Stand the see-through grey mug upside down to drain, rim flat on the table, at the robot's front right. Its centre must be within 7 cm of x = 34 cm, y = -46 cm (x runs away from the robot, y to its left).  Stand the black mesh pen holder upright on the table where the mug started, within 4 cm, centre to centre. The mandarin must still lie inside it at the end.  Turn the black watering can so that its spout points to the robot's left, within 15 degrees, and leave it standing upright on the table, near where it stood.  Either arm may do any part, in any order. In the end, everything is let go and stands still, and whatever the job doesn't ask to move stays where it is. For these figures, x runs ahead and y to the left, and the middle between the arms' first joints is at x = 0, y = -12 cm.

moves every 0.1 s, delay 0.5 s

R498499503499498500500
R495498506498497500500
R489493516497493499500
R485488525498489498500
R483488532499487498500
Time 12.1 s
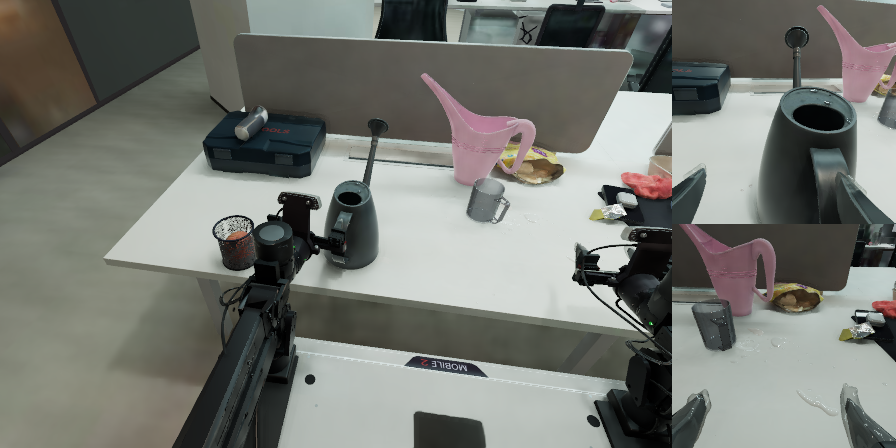C540 R629620374511514598599500489088 L492615393536508593593496464087

R482490535499486499500
R485490530500489499500
R485495529502489499500
R485502532501489500500
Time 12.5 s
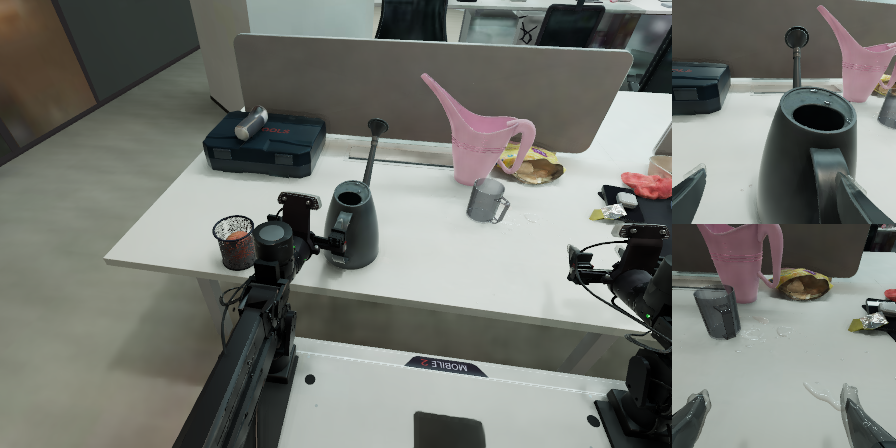C540 R626623378504524597600500496088 L492615393536508593593496464087

R486502531501489500500
R486502531504490500500
R487507530504490500500
R488506528504491501500
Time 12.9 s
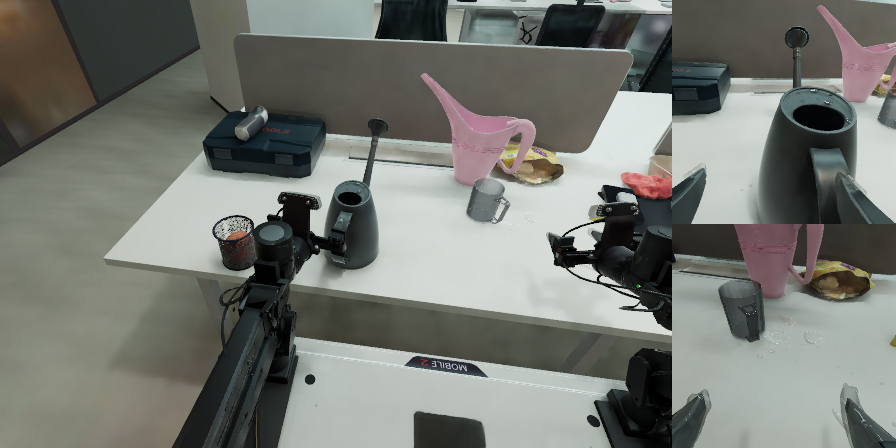C540 R621624390489530595599500511088 L492615393536508593593496464087

R492499520505493500500
R493499516506494500500
R493502514505495500500
R494501514505495501500
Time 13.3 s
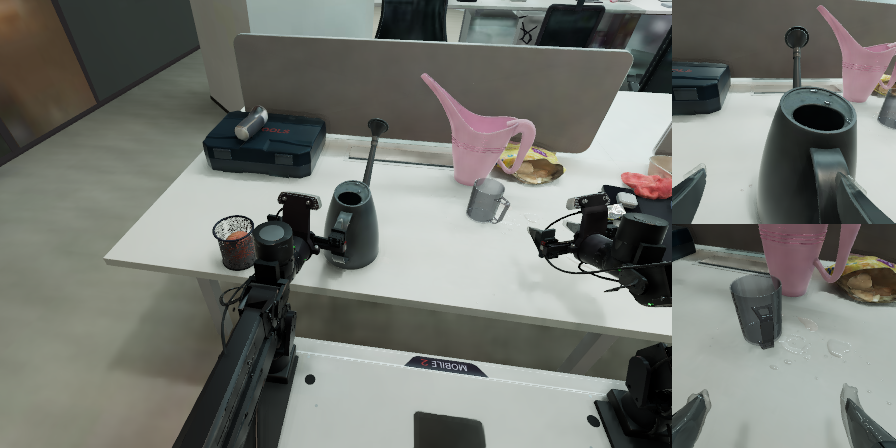C540 R616630401477532592597502524088 L492615393536508593593496464087

R495499512505496501500
R496498510504496500500
R497498508503497500500
R497497506503498500500
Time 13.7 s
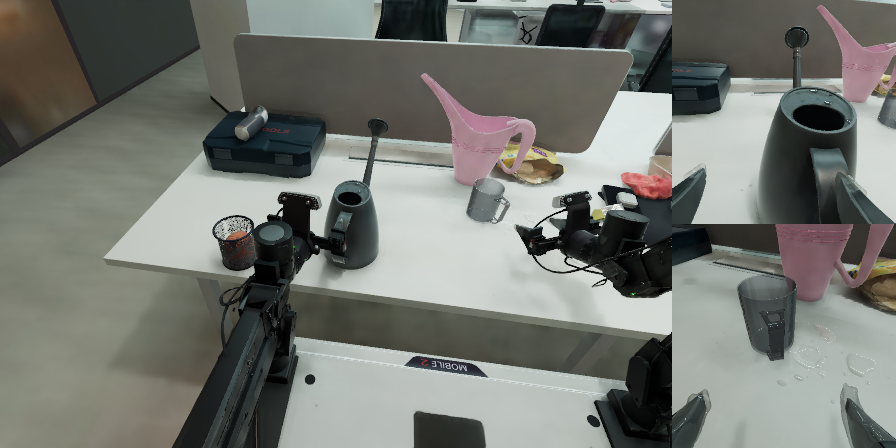C540 R613634407470529591595502531088 L492615393536508593593496464087

R497499505503498500500
R497499506504498500500
R497499507504497500500
R498497506503497500500
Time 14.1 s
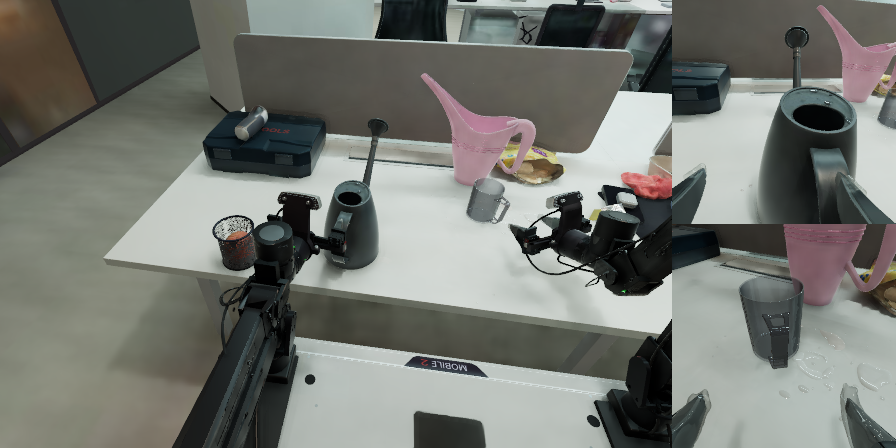C540 R612635411465526590594502535088 L492615393536508593593496464087

R498496504503498500500
R499496502
R499496501
R499497501
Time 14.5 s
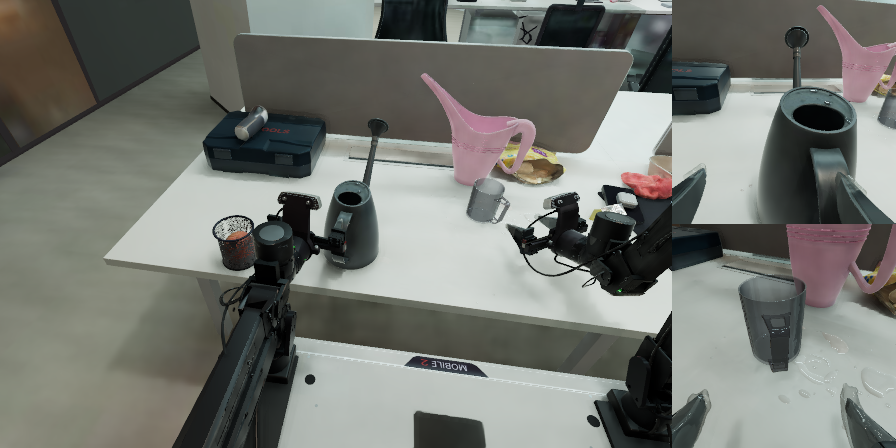C540 R611637413464525590593501537088 L492615393536508593593496464087

R499497501
R499497501
R499497501
R499497501
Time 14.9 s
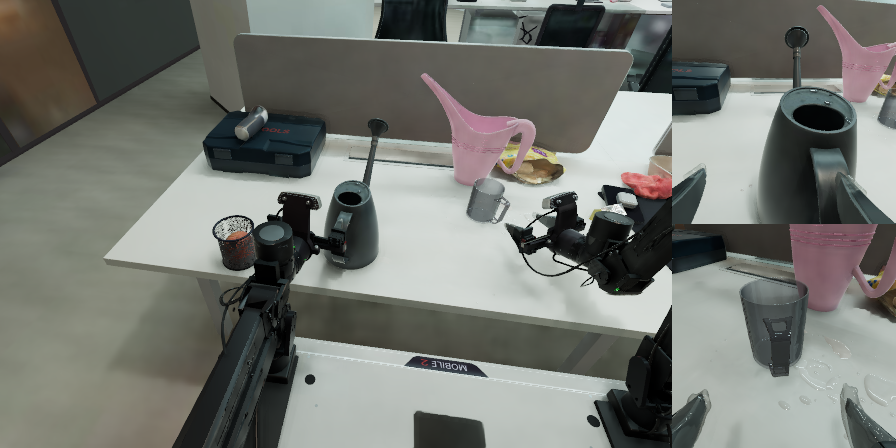C540 R611636414462523590592501538088 L492615393536508593593496464087

R499497501
R499497501
R499498501
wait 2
R498501504500500500462
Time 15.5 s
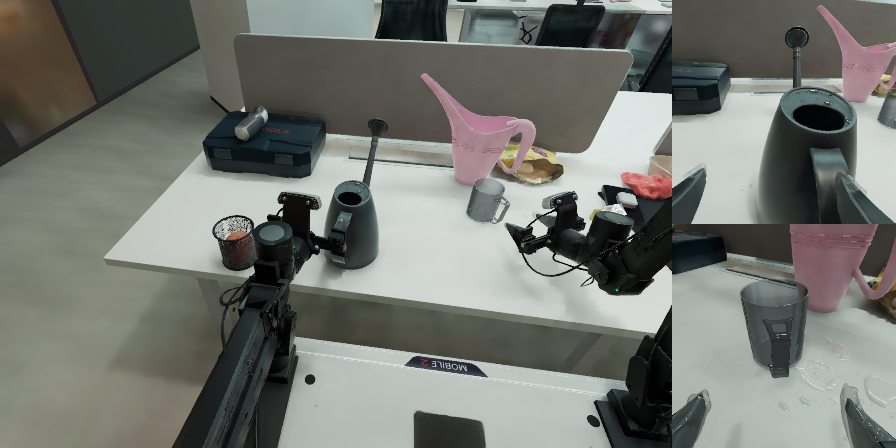C540 R611636414462523590592501539088 L492615393536508593593496464087

R496504508500500500462
R492508516500501500477
R491509521500501500494
R493507518
R495505515
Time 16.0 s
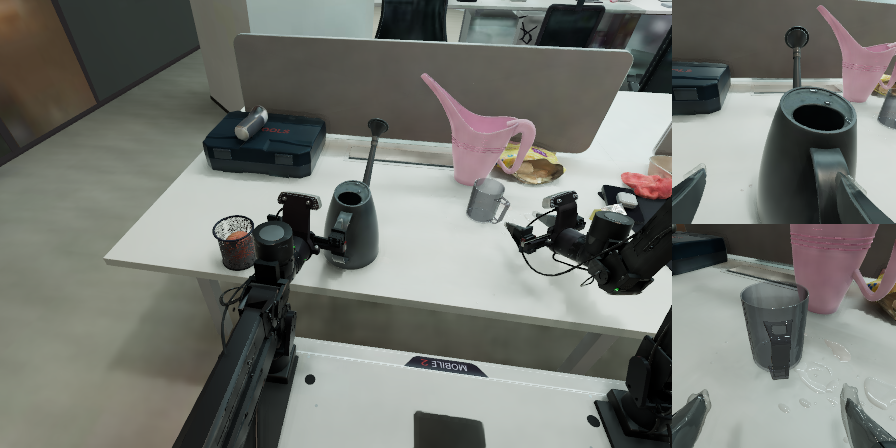C540 R611636414462522590592501539074 L492615393536508593593496464087

R495504513
R496503512
R497504510
R498504508
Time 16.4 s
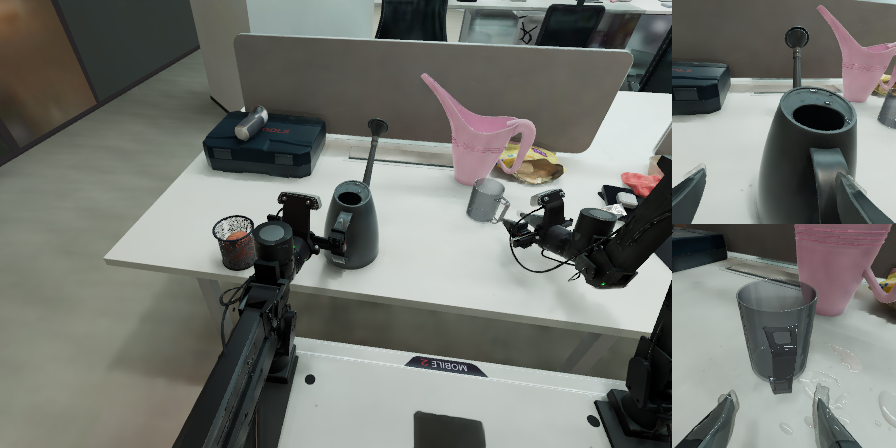C540 R607639421461523589592500540051 L492615393536508593593496464087

R498503506
R498502506
R498503507
R498504506
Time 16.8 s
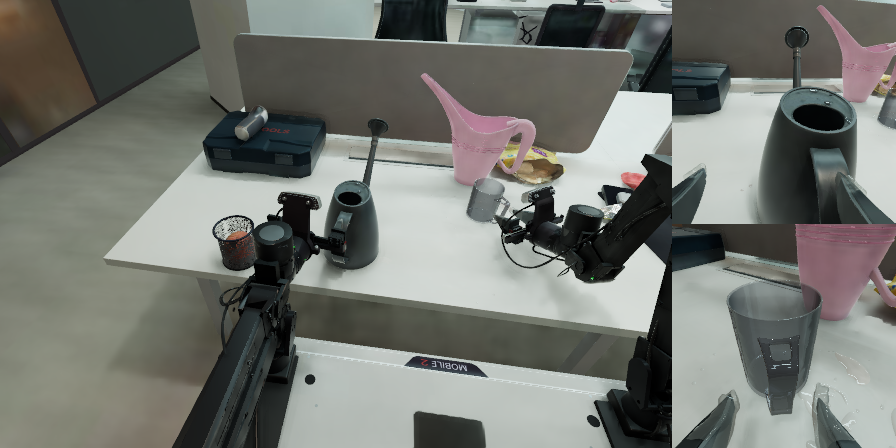C540 R606640426462522590592499540051 L492615393536508593593496464087

R499503503498501501460
R500503501499501501460
R500502500499501501471
R500501500499501500488
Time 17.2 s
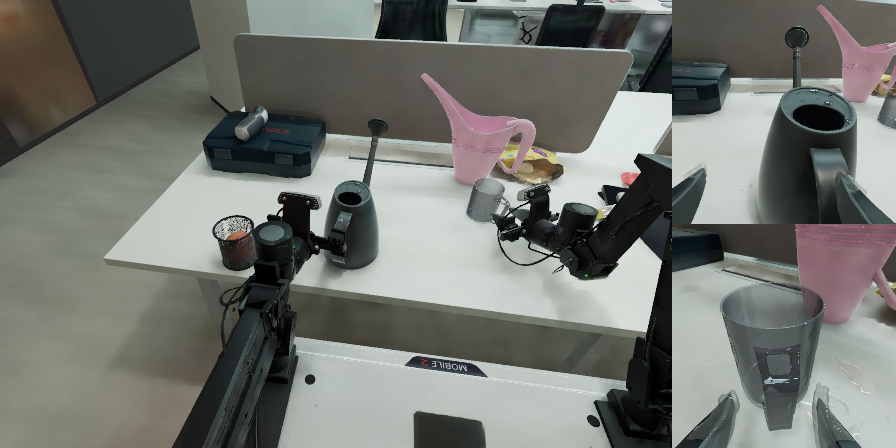C540 R605641428462522590592499540051 L492615393536508593593496464087

R500501500499501500488
R501501500499501500488
hold
hold
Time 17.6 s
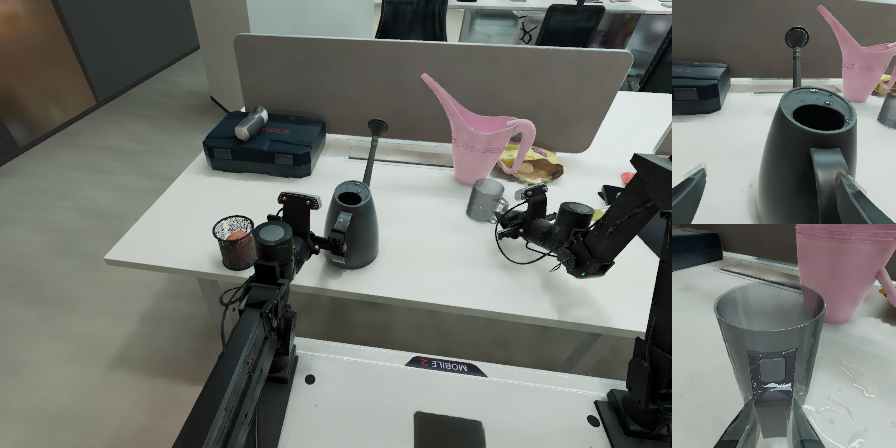C540 R604641429462522590592500539019 L492615393536508593593496464087

hold
hold
hold
hold
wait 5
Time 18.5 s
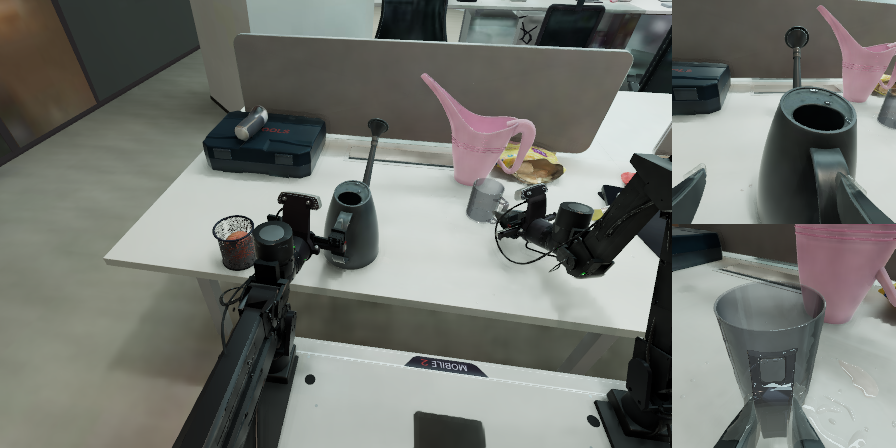C540 R604641429462522590592500539019 L492615393536508593593496464087

R501491500495502500490
R501480499490503499490
R503473497486504499490
R503470494484504498490
R507475489481505498490
R509480486480505498490
R512487483479506498490
R514490481480506499490
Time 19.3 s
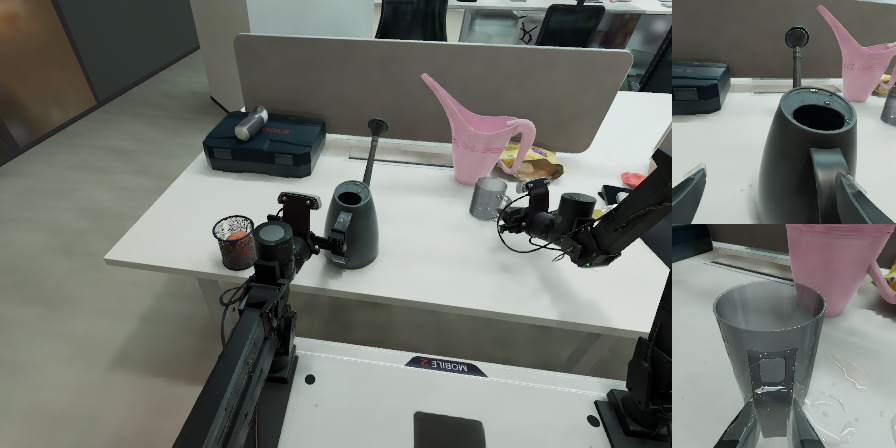C540 R606636428467534588594503534019 L492615393536508593593496464087

R516491478480506499490
R517490478481505499490
R518490477481505499490
R519491476481505499490
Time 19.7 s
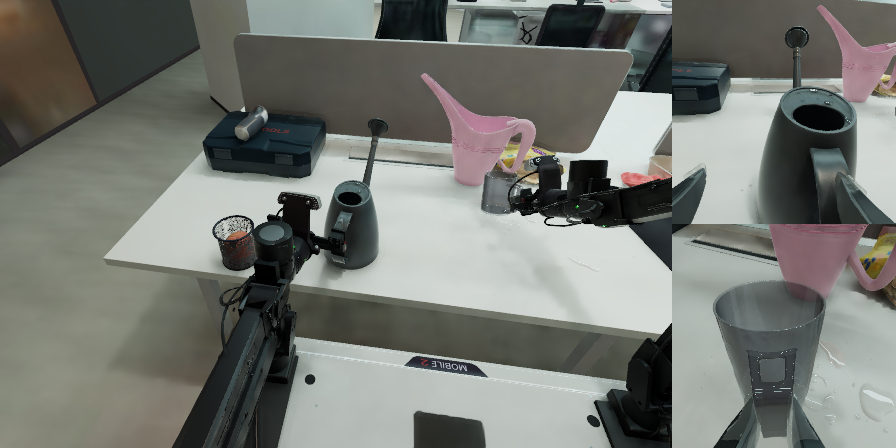C540 R610627422477559577597508523019 L492615393536508593593496464087

R519493475481505499490
R519494475481505499490
R519496475481505499490
R519497475481505499490
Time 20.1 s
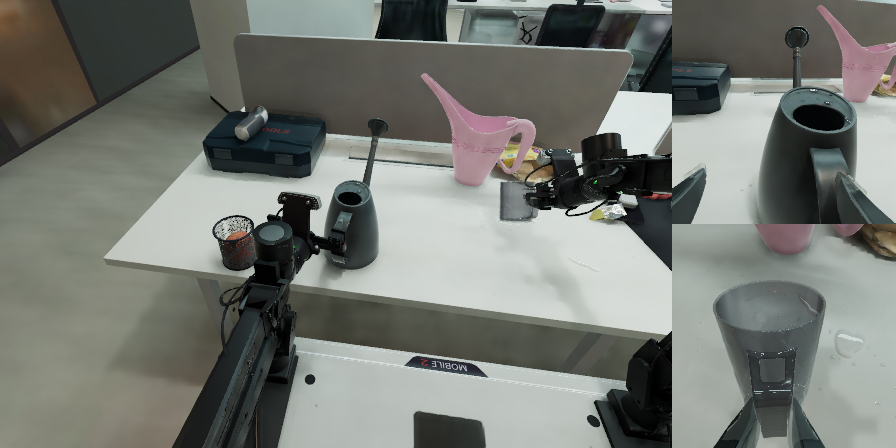C540 R617624415484576563599510513019 L492615393536508593593496464087

R517498476480505499490
R516499477480505499490
R515501478480505499490
R514502480480506499490
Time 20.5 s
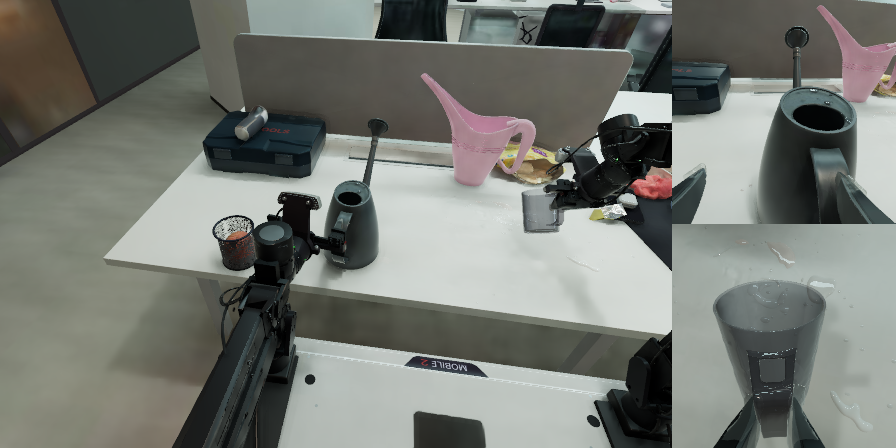C540 R626622405491590542600509501019 L492615393536508593593496464087

R511506483480506499490
R509510484480506499490
R506514488482506499490
R503514491486505499490
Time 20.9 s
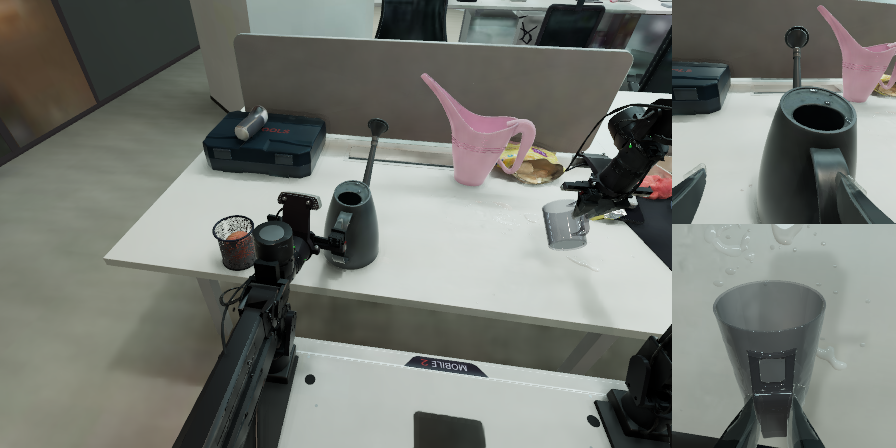C540 R633621396497598518599505491019 L492615393536508593593496464087

R501512495489504500490
R500506497493502501490
R499506499497501501490
R498506499498501501490
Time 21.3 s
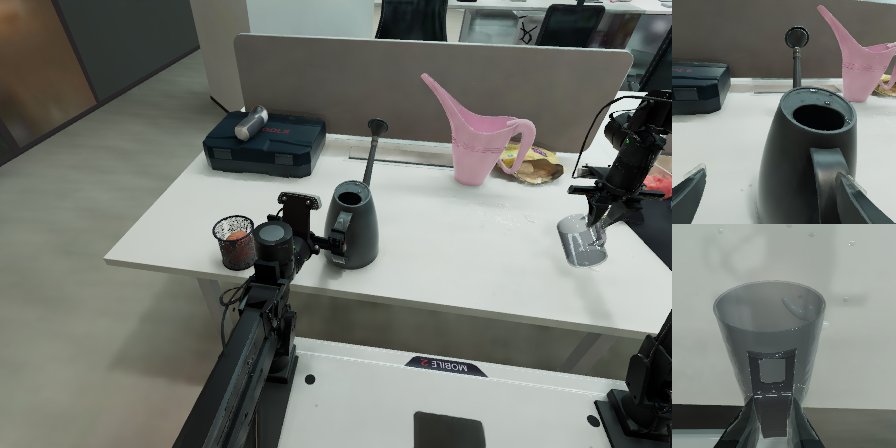C540 R638624390500600492599499483019 L492615393536508593593496464087

R498508500
R498509500498501501490
R498509500
R498509500498501501490
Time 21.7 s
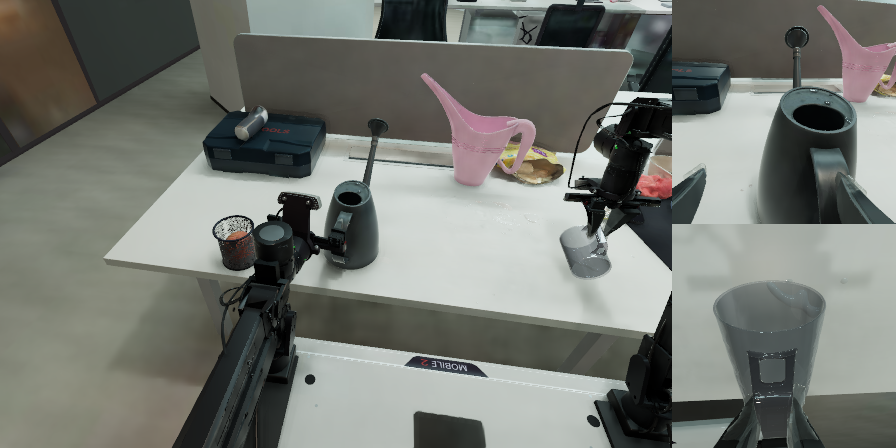C540 R638628389501598483598496480019 L492615393536508593593496464087

R498506501
R499503501
hold
R498501501
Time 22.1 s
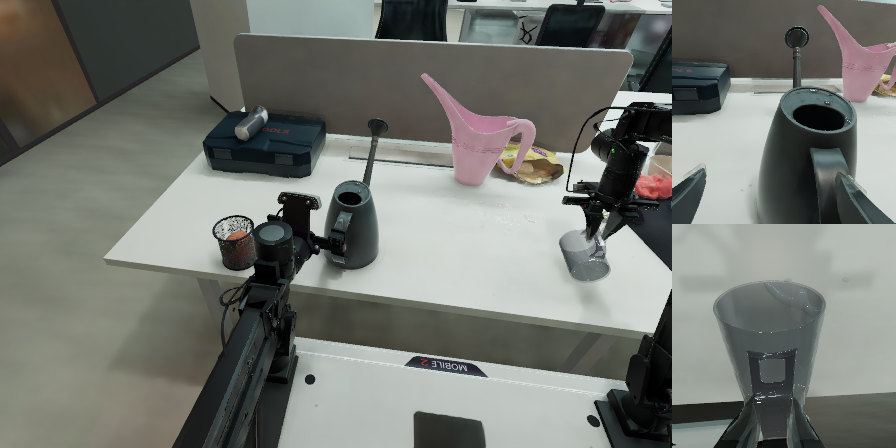C540 R639631389501598481598495479019 L492615393536508593593496464087

R498501501
R498501500
R498501501
R498501501
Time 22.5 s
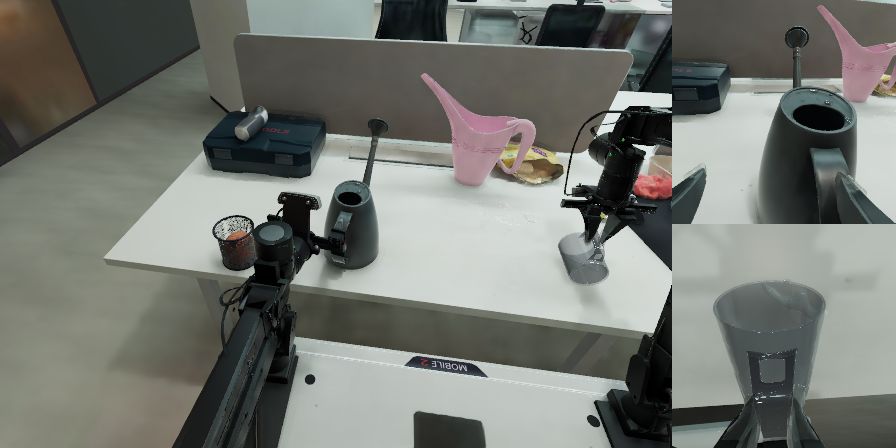C540 R639632389501598480597495478019 L492615393536508593593496464087

R498501501
R498501501
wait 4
R500499501505500500514
R501498502509499499513
R501496503515499497509
R502495505520499496500
R503495506523499495500
R503496507523499495500
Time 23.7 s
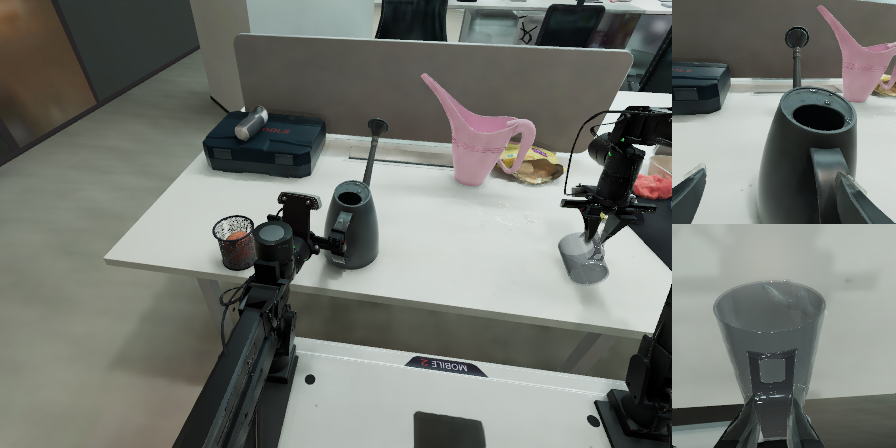C540 R638632389501598481597495478022 L492615393536508593593496464087

R503496508523499495500
R503496509523499495500
R503495509524499495500
R503495509524499494500
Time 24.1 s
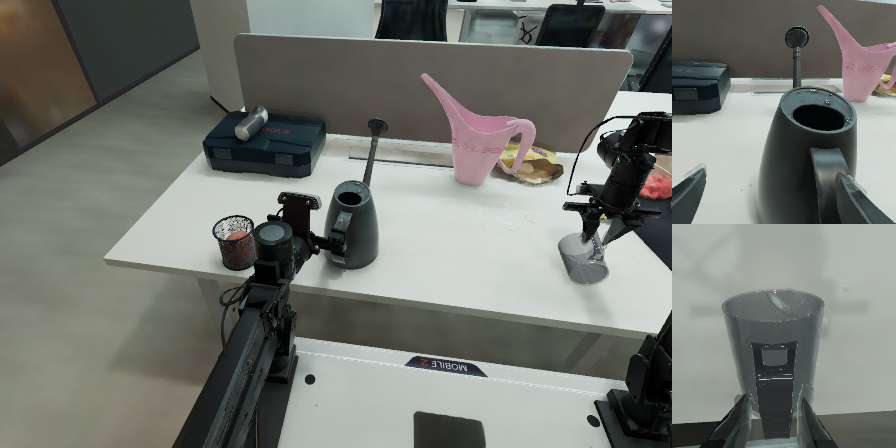C540 R638632388504600501597497477031 L492616393536508593593496464087

R502495509524498494500
R503494509524499494500
R504493509525499494500
R504492509525499494500
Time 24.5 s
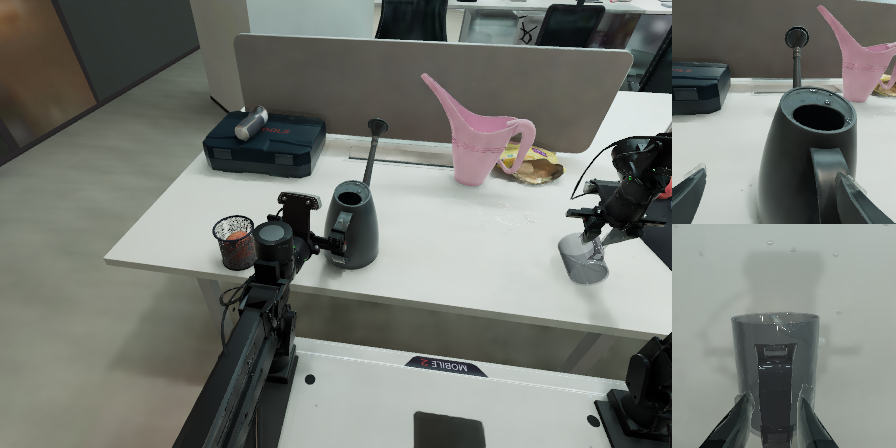C540 R638632389509595528597498477031 L492616393536508593593496464087

R503491509525499494500
R503490509525499495500
R502489509525499495500
R502488509525499495500
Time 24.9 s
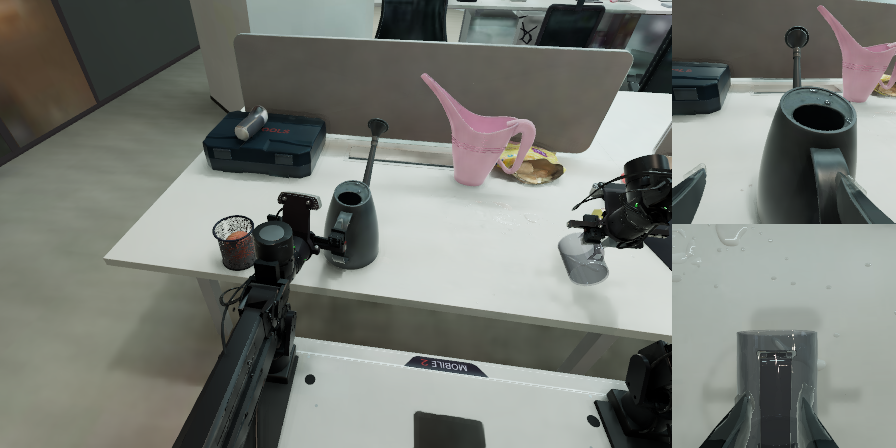C540 R638632390513583554597499478031 L492616393536508593593496464087

R502487508526500494500
R502486508526500494500
R503485507522500495500
R503485506519500496500
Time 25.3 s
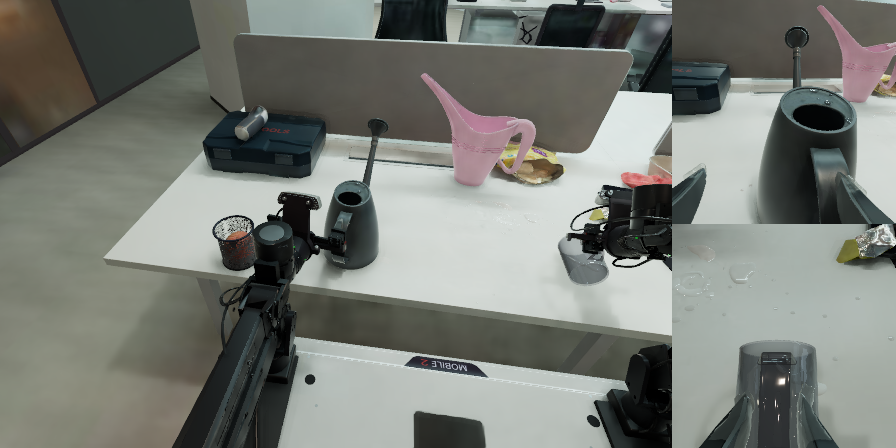C540 R639633390517565574598500478031 L492616393536508593593496464087

R501487505512500497476
R501488504507500497476
R502491503504500498488
R502492502504500498489
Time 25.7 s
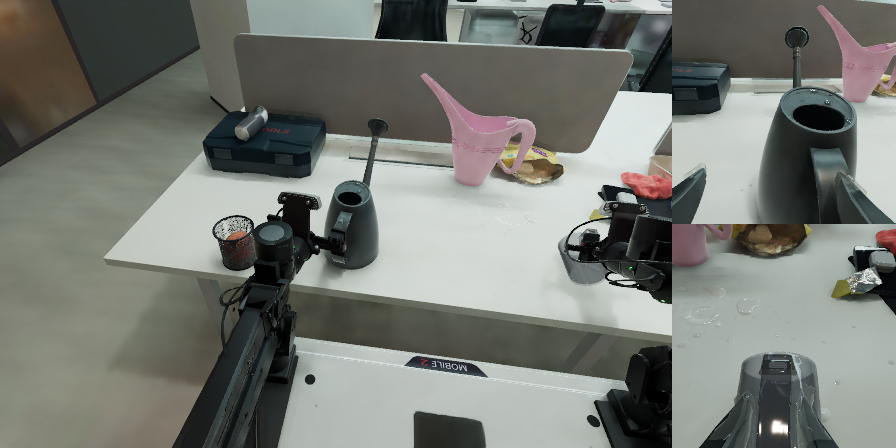C540 R639632392519541589598500479031 L492616393536508593593496464087

R501491502504500498489
R501489503499500500490
R502488502494500501490
R502483502487500502490
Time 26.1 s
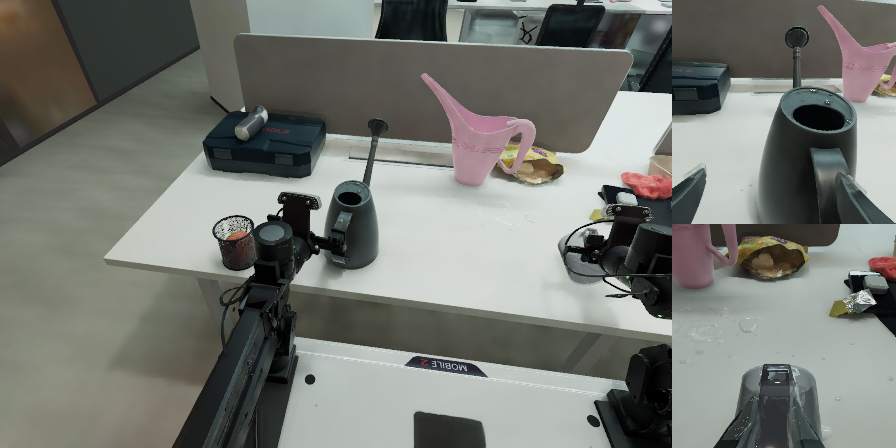C540 R639632392520536591598500479019 L492616393536508593593496464087

R502481501481500503490
R502484500479500504490
R503490498478500504490
R503497498477500504490
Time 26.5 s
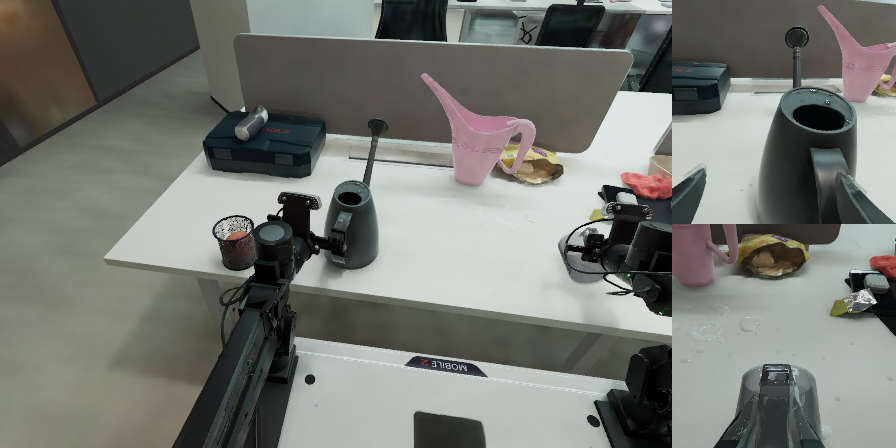C540 R639629392519539590598500479019 L492616393536508593593496464087

R504499499478500504490
R504502500479500504490
R505502500479500504490
R505503501479499504490
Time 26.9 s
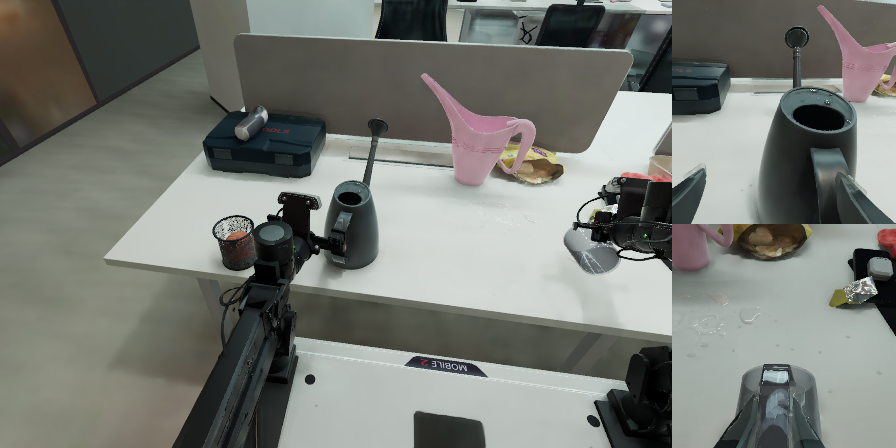C540 R640623393516563576598501479019 L492616393536508593593496464087

R505504501479499504490
R505507500479499504490
R505508500479499504490
R504509499478499504490
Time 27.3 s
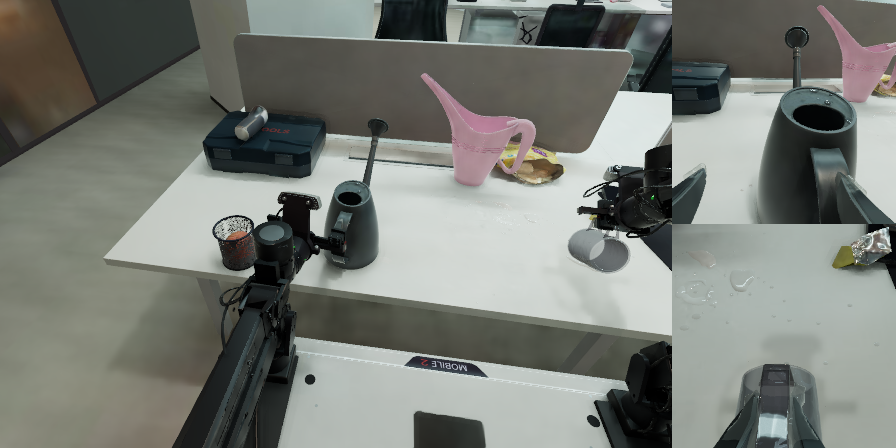C540 R641623394511583554598501478019 L492616393536508593593496464087

R504510498478499504490
R504511497478499504490
R504512497478499504490
R504516496478499504490
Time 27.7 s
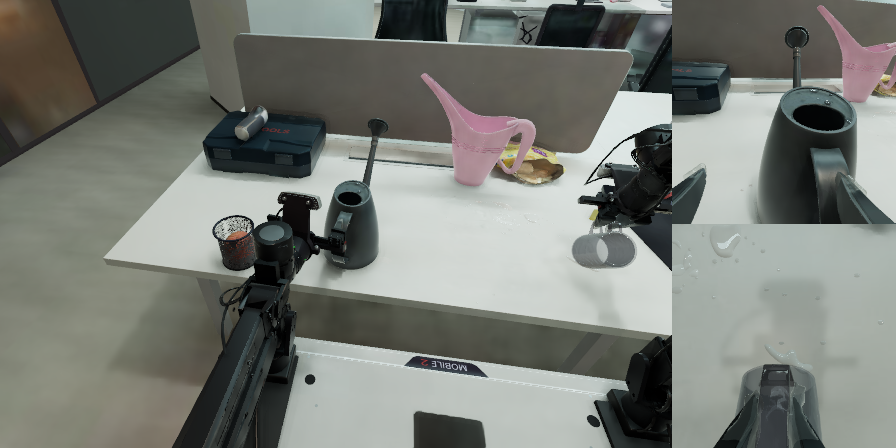C540 R643626395506596529598501478019 L492616393536508593593496464087

R503520495478499504490
R502512494486499502490
R501510494489499501490
R502509496490499501490
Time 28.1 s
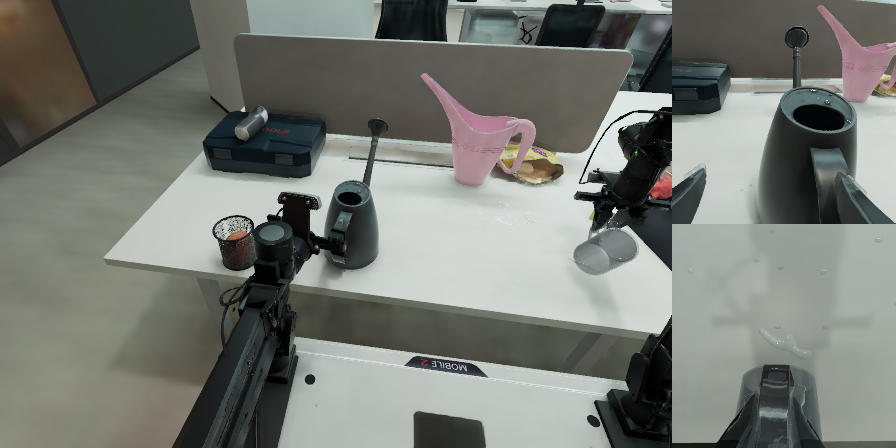C540 R645631396499600501598502478019 L492616393536508593593496464087

R502513496490499501490
R501510495491499501490
R501505496493499501490
R501505496495499500490
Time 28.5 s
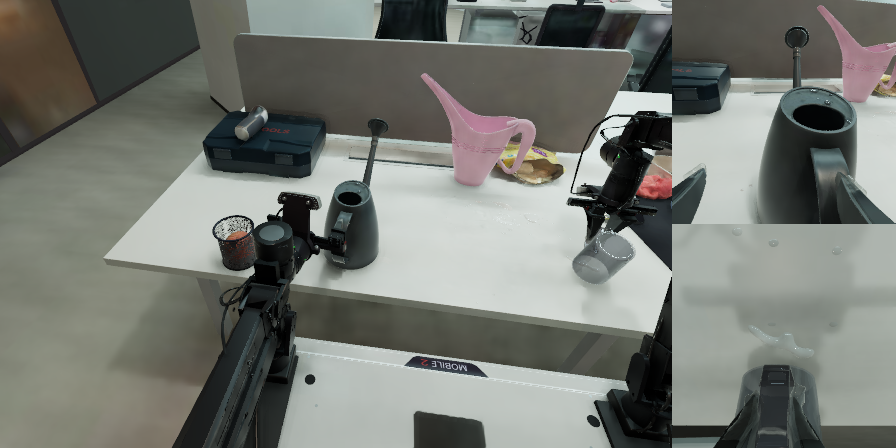C540 R645637396494598481598502478019 L492616393536508593593496464087

R501504496496499500490
R501505497496499500490
R501506497496499500490
R501505497
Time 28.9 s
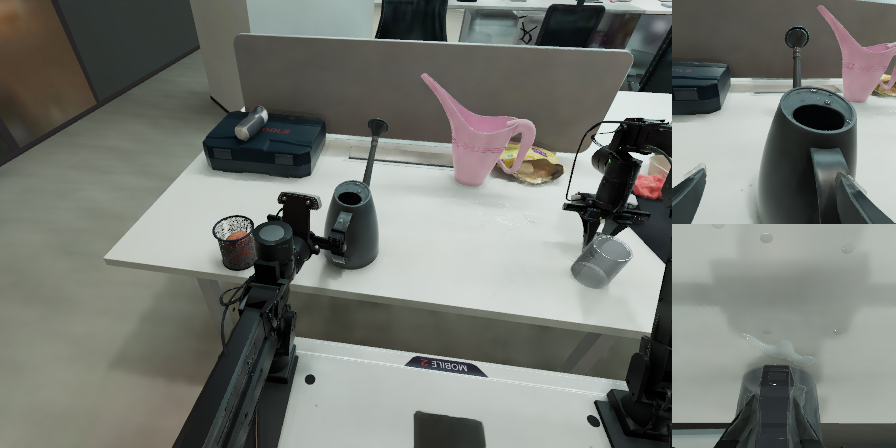C540 R646642396492595471597502478019 L492616393536508593593496464087

R501501498
R501501498
R501501498
R501501498
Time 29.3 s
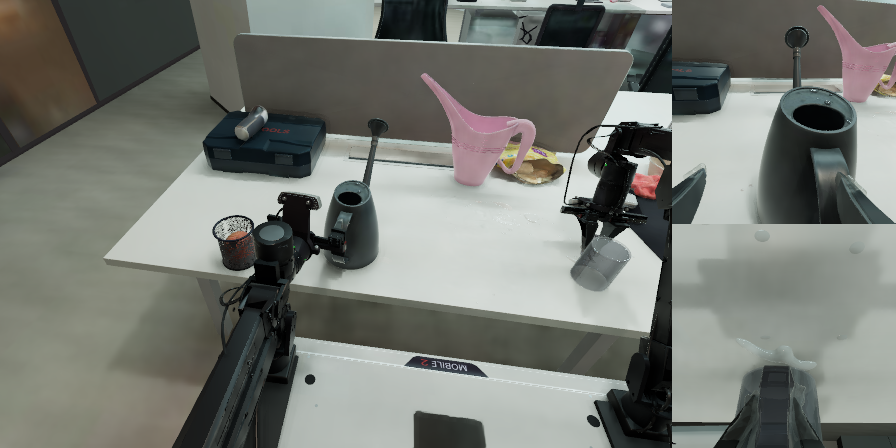C540 R646644396491594467598501478019 L492616393536508593593496464087

R501501498
R501501498
R501501498
R501501498
R501501498
R501500498
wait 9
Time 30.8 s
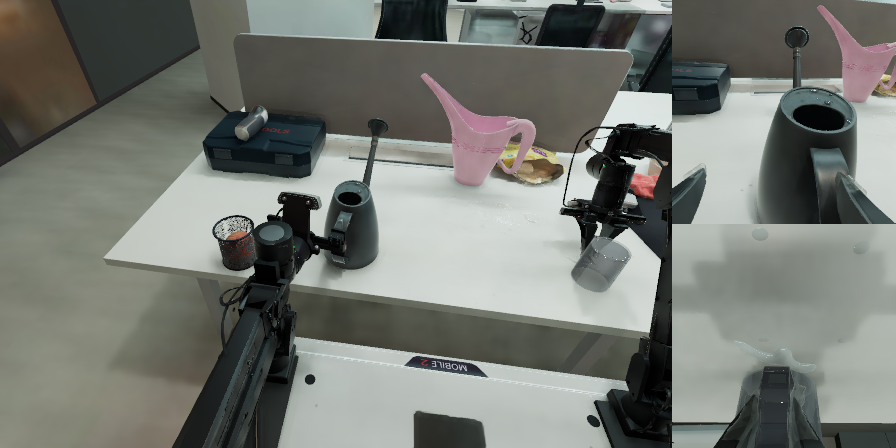C540 R646645395492594466598501479019 L492616393536508593593496464087

R500500500500500500532
R500500500500501500532
R499500501500501500522
R499499501501500500505
R499498501
